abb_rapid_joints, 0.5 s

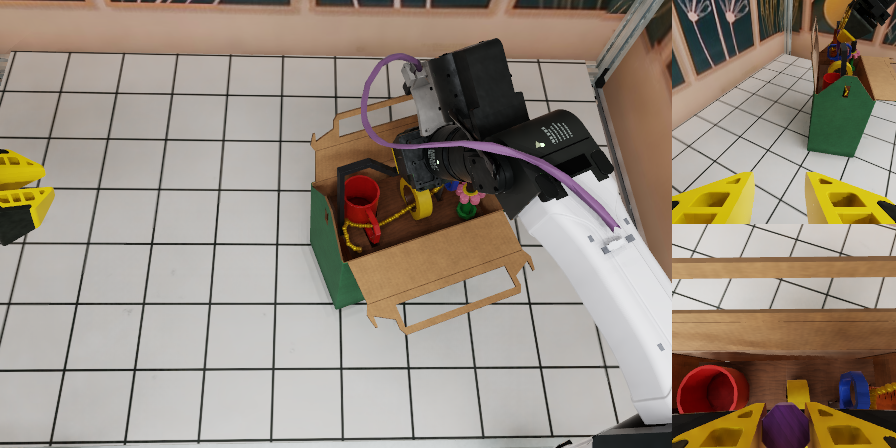R joints 26 94 99 -59 2 3, 384 -141 277, 56 20 -80, 34 -94 0, 18. L joints 25 81 80 -70 75 71, 306 271 329, 48 -84 -24, -87 -49 0, 26. Camera 1 -4 859, 44 -5 -90, -3 -100 5
T_ROB_R: MoveAbsJ [26.4,93.5,99.0,-58.7,2.4,3.1], vmax, fine, tool0;
T_ROB_R: g_MoveTo 17.8;
T_ROB_L: MoveAbsJ [24.8,81.2,79.9,-70.1,75.1,70.7], vmax, fine, tool0;
T_ROB_L: g_MoveTo 25.9;

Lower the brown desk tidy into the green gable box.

T_ROB_R: MoveAbsJ [26.5,89.6,92.8,-54.0,2.7,3.6], vmax, fine, tool0;
T_ROB_R: g_MoveTo 4.6;
T_ROB_L: g_MoveTo 25.4;
